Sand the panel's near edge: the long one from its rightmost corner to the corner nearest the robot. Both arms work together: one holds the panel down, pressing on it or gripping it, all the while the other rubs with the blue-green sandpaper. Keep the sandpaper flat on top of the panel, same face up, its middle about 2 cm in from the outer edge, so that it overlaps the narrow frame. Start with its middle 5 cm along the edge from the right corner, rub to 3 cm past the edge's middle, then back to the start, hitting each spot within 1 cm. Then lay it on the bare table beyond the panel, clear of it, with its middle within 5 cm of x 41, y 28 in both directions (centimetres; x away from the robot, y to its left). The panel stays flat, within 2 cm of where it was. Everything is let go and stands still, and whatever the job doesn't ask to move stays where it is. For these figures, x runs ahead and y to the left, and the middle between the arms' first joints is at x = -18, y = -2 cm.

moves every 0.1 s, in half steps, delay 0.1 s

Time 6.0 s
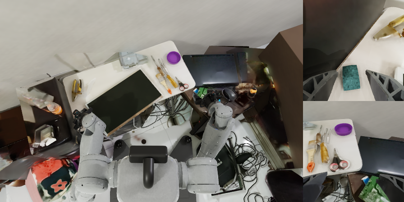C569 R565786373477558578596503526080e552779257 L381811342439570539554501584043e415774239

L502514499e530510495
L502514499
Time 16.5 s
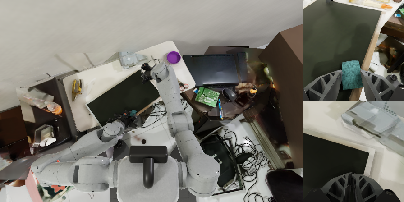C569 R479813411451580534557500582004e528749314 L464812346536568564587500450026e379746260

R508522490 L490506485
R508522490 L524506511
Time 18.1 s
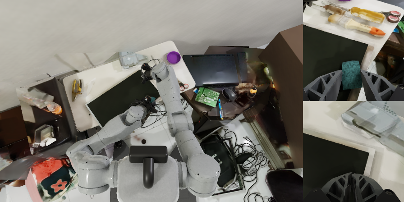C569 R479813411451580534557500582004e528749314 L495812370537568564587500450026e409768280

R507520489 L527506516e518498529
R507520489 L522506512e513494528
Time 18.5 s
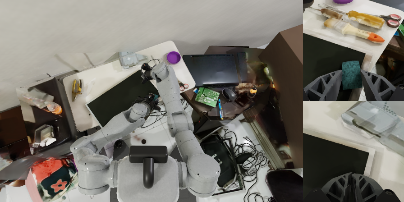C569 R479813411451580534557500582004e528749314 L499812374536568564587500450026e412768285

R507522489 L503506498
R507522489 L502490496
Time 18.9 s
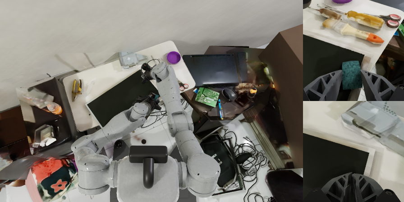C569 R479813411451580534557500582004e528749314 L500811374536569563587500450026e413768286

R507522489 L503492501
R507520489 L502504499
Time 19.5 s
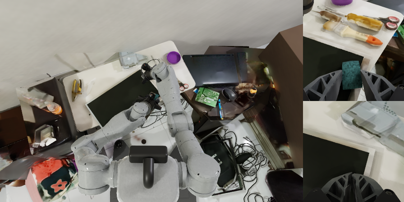C569 R479813411451580534557500582004e528749314 L500810374536569563587500450026e413768286

R507522489
R507522489
R507522489
R507522489
R507520489
R507520489
R508522490
R508522490
R507522489
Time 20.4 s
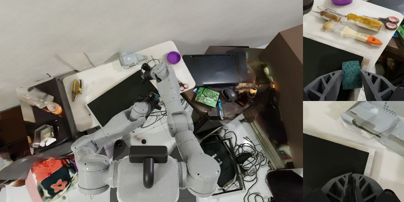C569 R479813411451580534557500582004e528749314 L500810374536569563587500450026e413768286

R507522489
R507522489
R511510488 L479494497
R514498489 L458488493
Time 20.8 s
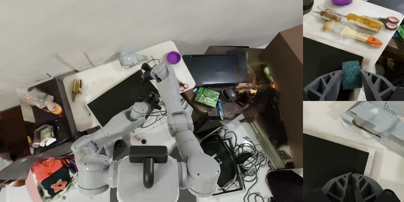C569 R479813410451581534557500582004e528750313 L499810374536569563587500450026e412768286

R524484490499504498500 L432484498
R532472494 L421482502
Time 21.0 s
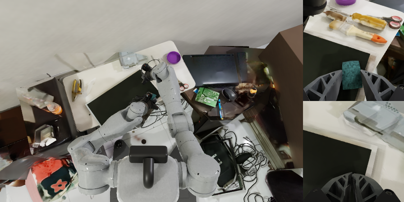C569 R480812409452581533557501582004e529751312 L494809373536569563586500450026e407766284

R542466492504508502540 L400484518
R552466489504512502540 L392486528e423440490
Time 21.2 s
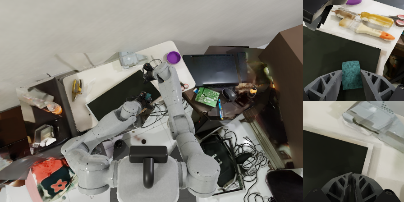C569 R483808408452581534559501581010e531754310 L485807374537569562586500449026e401762282

R559470482505516504540 L384488540e430436494
R564470478506518506540 L385490546
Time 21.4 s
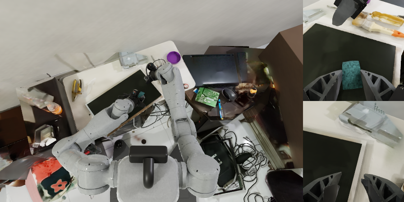C569 R488805407452580537563501578042e534759307 L475806377537569562586499449026e393757281

R568474476506518506531 L385494551
R571476477507520503515 L386496555
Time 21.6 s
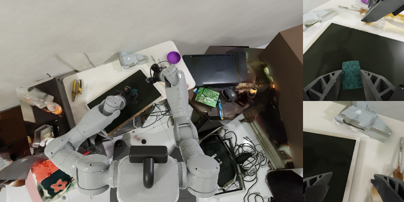C569 R494801404453578542567501574070e537763302 L464806381537569562586499449026e388751281

R571478474508520505500 L385500558
R570480472506520506500e499534446 L386502560
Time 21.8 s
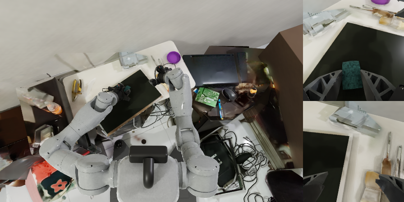C569 R500798402455576547572501569078e539767297 L453805386538569562586499449026e385747280

R570482472506520506500e490530450 L386508560
R559480474507520507500 L387512557501498502492
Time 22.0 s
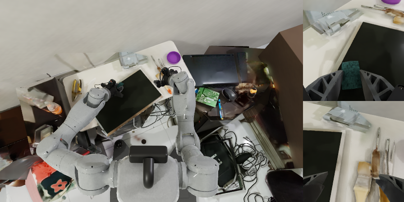C569 R507796399457574551577500564078e539771292 L442806392538569562586499449023e384744281

R556484476506518506500 L394522550501496502494
R551488480505516504500 L404528546501496502494
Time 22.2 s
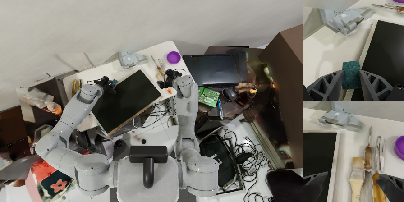C569 R513794397458572556581501559078e539773288 L431807397537568563586500449022e383743283

R544490484504512502500e480510472 L433536533498498501494
R541490486504510502500e473508479 L449538525498498501504
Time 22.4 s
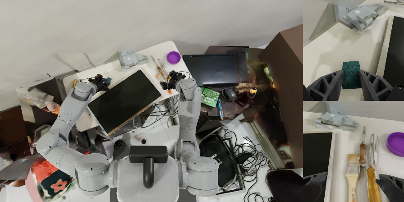C569 R518793395461570559584501555078e538774285 L422810401536569563586500450022e384742285

R524490490504508502500 L471534514
R524494492503508501500 L481526507
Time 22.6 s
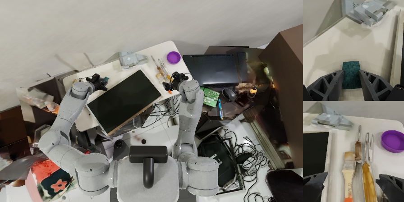C569 R521792394462569561585501552078e536775283 L418814404536569563587500450022e386743287

R511498495 L495514503
R506500498e489500497 L499504503
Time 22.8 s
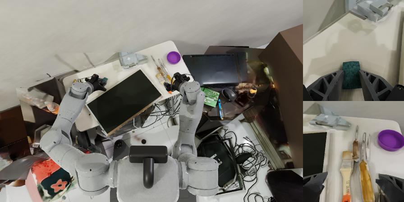C569 R522791393463569563586501550078e535775282 L416816404536569563587500450022e387744288

L502502499500502500526
L502502499502502499526
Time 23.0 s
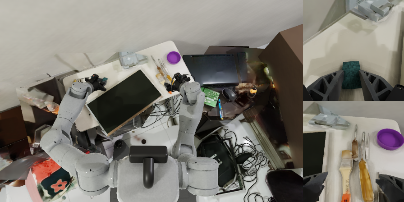C569 R523791393463569563587501550078e534775281 L416816404536569563587500450026e387744288

L502502499500500500517
hold
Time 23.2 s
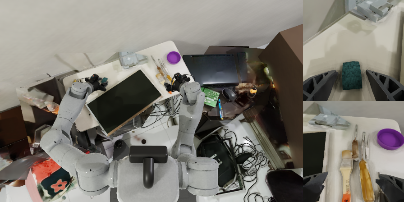C569 R523791393463569563587501550078e534775281 L416816404536569563587501450045e387744288

hold
hold
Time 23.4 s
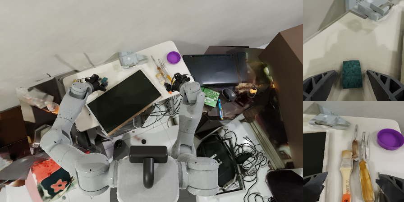C569 R523791393463569563587501550078e534775281 L416817404536569563587501450046e387744288

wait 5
L500478500
L499454498
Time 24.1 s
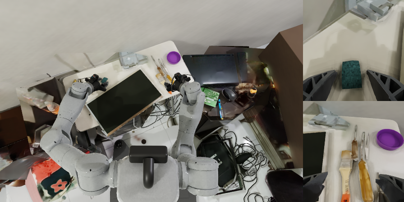C569 R523791393463569563587501550078e534775281 L416816404536569563587500450046e387743288

L487428487502500499532
L482418476502500499532
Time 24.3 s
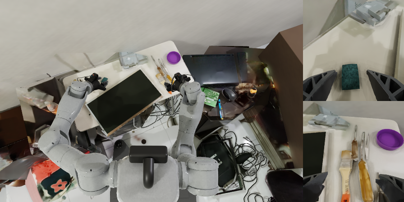C569 R523791393463569563587501550078e534775281 L416811403536569563587500450053e384741286

L479432471501500502519
L485448472
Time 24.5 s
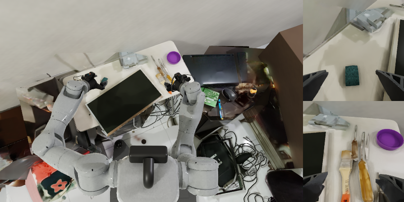C569 R523791393463569563587501550078e534775281 L414803401536569563587500450076e381738283

L490476480
L494492494
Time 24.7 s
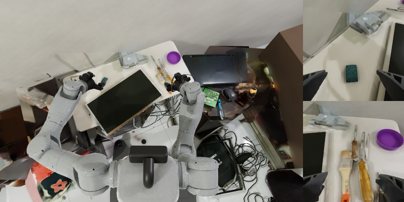C569 R523791393463569563587501550078e534775281 L413798398536568563586500450077e379735280

hold
hold
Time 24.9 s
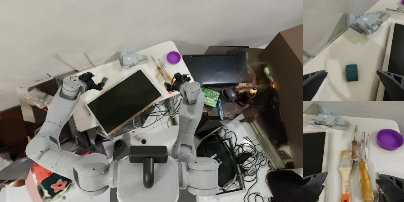C569 R523791393463569563587501550078e534775281 L413798398536568563586500450077e378735280

hold
hold
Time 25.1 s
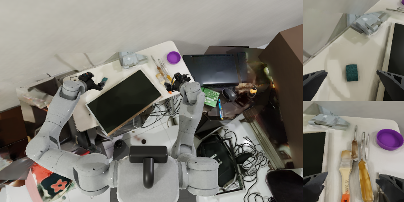C569 R523791393463569563587501550078e534775281 L413798398536568563586500450077e378735280

hold
hold
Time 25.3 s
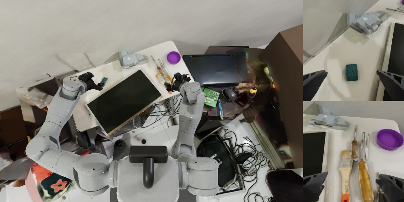C569 R523791393463569563587501550078e534775281 L413798398536569563586500450077e378735280

hold
hold
